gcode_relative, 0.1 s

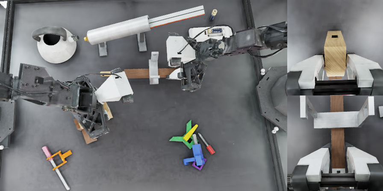R 102 -100 44, 3 58 -81, 100 -5 0, 22. L -15 110 82, 4 -9 -100, -94 -33 -1, 30. Camera -164 -5 782, 26 -2 -97, -7 -100 0

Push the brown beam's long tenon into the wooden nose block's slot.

T1 G91 G1 X-3.5 Y-9.4 Z3.7 A0.0 B-0.1 C5.4 S0.0
T2 G91 G1 X0.0 Y0.5 Z-0.3 A0.0 B0.0 C0.0 S0.0
